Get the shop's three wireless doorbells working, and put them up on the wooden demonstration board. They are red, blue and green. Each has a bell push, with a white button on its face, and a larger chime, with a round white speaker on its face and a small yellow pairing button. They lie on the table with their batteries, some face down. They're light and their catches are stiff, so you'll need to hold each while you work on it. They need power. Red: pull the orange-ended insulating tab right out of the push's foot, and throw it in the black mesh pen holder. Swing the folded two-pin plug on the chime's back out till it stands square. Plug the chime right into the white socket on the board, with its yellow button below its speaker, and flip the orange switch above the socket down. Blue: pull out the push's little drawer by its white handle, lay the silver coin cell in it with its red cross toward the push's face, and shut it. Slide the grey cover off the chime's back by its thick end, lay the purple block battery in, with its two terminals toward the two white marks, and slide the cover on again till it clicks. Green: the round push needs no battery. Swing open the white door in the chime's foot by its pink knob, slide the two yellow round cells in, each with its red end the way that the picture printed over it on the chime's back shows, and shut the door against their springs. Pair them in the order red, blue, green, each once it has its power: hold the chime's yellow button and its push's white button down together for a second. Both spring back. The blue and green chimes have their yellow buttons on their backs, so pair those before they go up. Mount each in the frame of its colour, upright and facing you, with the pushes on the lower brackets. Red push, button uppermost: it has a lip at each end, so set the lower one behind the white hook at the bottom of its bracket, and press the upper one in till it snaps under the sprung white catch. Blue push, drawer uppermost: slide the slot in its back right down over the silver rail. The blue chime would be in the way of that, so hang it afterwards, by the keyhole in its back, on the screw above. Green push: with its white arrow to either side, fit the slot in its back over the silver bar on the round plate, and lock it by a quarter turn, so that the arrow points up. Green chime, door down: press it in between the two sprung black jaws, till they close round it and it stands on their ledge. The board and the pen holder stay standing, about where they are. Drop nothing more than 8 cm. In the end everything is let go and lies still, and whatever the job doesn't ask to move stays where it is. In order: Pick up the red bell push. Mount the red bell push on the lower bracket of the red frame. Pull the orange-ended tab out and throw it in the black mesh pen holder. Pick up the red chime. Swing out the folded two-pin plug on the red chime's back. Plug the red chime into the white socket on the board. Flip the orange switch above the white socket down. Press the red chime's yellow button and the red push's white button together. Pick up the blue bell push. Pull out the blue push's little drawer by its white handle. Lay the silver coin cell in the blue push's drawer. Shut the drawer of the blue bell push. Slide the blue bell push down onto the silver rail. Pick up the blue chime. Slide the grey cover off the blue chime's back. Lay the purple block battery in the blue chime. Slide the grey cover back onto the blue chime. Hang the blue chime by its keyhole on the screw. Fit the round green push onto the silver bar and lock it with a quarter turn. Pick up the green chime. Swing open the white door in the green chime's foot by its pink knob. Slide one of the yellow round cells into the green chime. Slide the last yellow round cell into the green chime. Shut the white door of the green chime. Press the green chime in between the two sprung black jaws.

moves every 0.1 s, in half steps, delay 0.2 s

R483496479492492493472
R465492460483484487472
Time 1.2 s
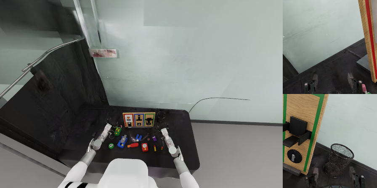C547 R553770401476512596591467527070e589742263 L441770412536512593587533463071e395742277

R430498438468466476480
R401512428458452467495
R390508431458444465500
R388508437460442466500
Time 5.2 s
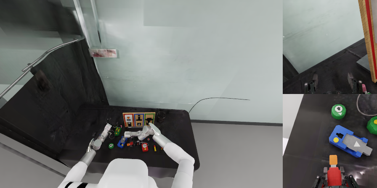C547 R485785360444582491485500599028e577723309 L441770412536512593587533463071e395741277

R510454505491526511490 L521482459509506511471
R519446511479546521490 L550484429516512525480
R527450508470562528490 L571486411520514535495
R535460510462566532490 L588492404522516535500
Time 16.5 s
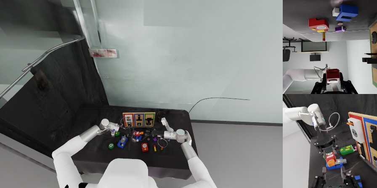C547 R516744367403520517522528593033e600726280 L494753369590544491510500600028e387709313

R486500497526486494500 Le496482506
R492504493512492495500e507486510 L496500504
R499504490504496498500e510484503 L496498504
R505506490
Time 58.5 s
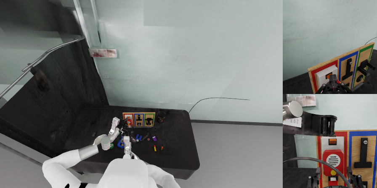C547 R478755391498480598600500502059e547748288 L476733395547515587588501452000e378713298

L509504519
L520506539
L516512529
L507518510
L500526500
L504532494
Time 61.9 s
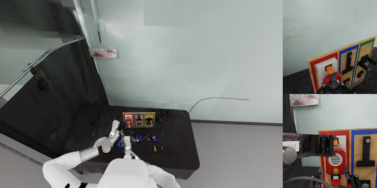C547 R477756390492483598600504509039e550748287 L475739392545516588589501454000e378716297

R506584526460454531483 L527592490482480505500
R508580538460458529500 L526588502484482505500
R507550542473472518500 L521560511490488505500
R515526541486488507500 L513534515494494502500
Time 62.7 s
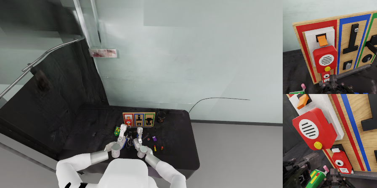C547 R475778396451512587582540541000e564745289 L479761391528532591596501471000e389726300

L500498504
L500498504
L500496502
hold
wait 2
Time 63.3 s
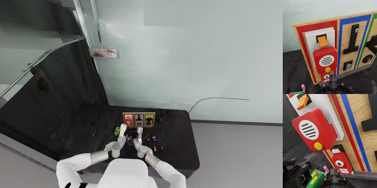C547 R475778397452511587582540540000e564745289 L479761391528531591596501471000e389726301

hold
R500500508 L500500508
R501500514 L501500512
R499498516 L501500516
R497498514 L501500514
R499498510 L499500512
R498496508 L500500508
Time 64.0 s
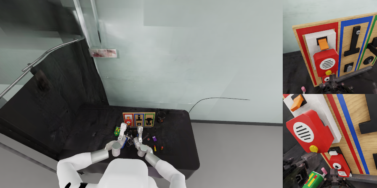C547 R476778399452512587582540540000e563745290 L479760394528531591596501471000e390726301

R498498508 L500500508
R497498508 L500500508
R496498506 L500500506
R498496502
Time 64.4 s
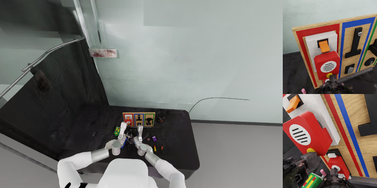C547 R476778401452512587582540540000e562744291 L479760395528531591596501471000e390726302

R500496502
R500496502
R500496502
R500496502
R500496502
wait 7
R499500490 L499500490
R499500480 L499500480
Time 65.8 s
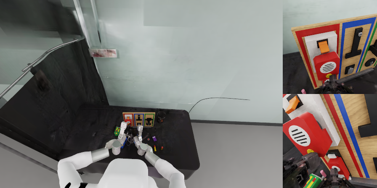C547 R476778401452512587582540540000e562744291 L479760396528531591596501471000e391726302

R500504464 L500502464
R499510450 L501508454
R505508452497496482540 L485504451496504502500
R514500459498492466540 L467496456492508502500
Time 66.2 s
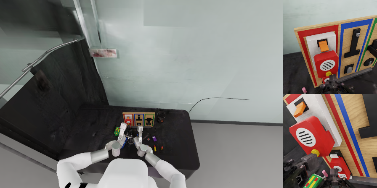C547 R476776398452510587582540540000e565744290 L479759392527530591596501471000e389725301

R520492467500486442540 L431496456488518505500
R522494469501480422533 L407496452486524507500
R520492473501472418520 L385500453487524511500
R519494477501468420510 L389502453487526511500
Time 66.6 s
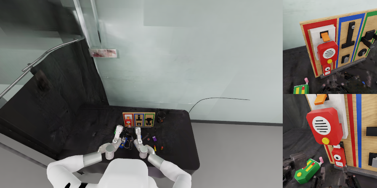C547 R480777391453528584588513545045e574740291 L472758383536536586592500461000e379717294

R521496481501464424500 L389506459487524509500
R521498481499460424500 L391506463489522509500
R523500485495454426500 L418506473492516506500
R521498485494450430500e500408570 L441506484494508504500
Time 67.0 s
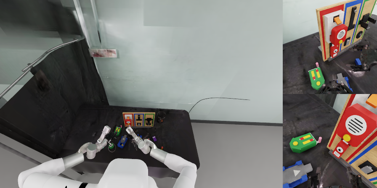C547 R484777386458554573569467564059e581728301 L452758374550545574583500444000e364697279

R527500490496448432500e492392571 L475506490
R525504486492444434500 L488504497
R529504490490440436500 L500504496
R532500496490438440500 L500504496
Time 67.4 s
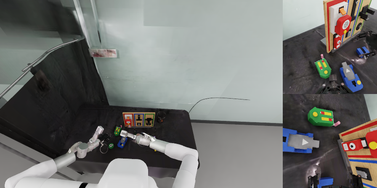C547 R488778381466577554519449584059e580709315 L442759372553549569579500439000e362689273

R534504496489434447500 L500504494
R534508496485432449500 L500504494
R536512496481432453500 L502504496
R532512496479430457500 L502504496
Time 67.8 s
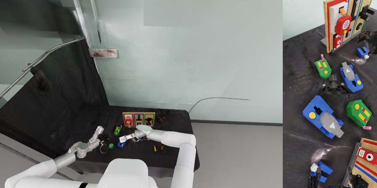C547 R492779377478592532459461583059e571685325 L442759372553549569579500439000e362689273

R532516496478432465500 L502502496
R528518494476434471500e446516509
R524522499481454479500e460528506
R512528497485472489500
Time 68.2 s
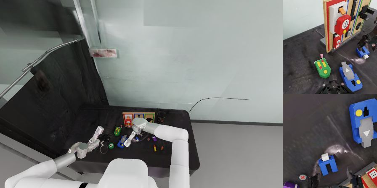C547 R497780375493599509416490553059e558677328 L442759372553549569579500439000e362688273

R508520496494488494500
R510514497
R508508498
R508508500
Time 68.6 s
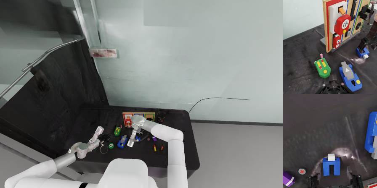C547 R499783375499600500407499537059e553681329 L442759372553549569579500439000e362688273

R508508500
R508508498
R506506498
R504504498
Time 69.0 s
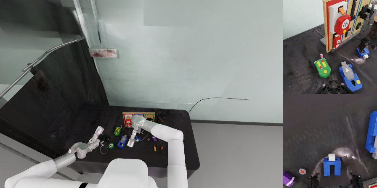C547 R499783375499600500407499537059e553681329 L442759372553549569579500439000e362688273

hold
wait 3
R500520500
R500538502
R500550500
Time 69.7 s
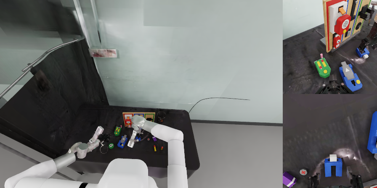C547 R500784375500600500407500537059e553682329 L442759372553549569579500439000e362688273

R498550498
R498536498
R498522498
R498508502500498500473e504518498
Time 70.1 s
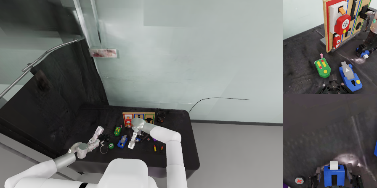C547 R500793375500600500407500537059e551687329 L442759372553549569579500439000e362688273

R498502500500498500473e506514498
R494500498498502502481
R496498500500500502487
R498498500500500500487
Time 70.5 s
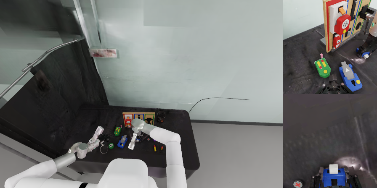C547 R500795375501600500407501536046e551690329 L442759372553549569579500439000e362688273

R498498500500500500487
R498484500
R498470500
R498450502
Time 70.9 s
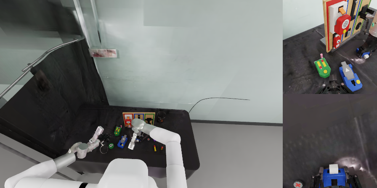C547 R500795375501600500407501536046e551689329 L442759372553549569579500439000e362688273

R500436506
R498456506
R500482506
hold
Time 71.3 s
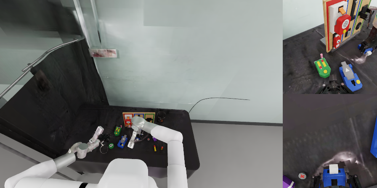C547 R500786374500600499407501536046e553685329 L442759372553549569579500439000e362688273

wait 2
R500476498498486506490 L517500491500514494540
R500454496499472514490 L533500484497528488540
R500444498502450526490 L567506488497548478540
R500448492502432534490 L598506496498564470532
